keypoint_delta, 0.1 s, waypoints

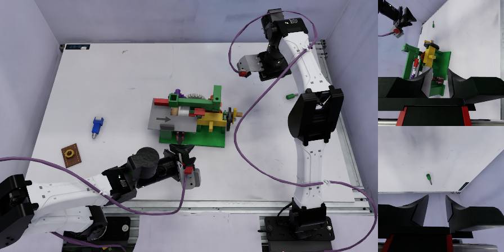R 288 790 648, 6 98 21, -23 -19 95, 43. L -6 802 350, 85 29 43, 12 69 -71, 37. Camera 955, -2 88 48, 100 2 0

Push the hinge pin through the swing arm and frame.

R524548515555486481542503489 L500500500500496505501501498
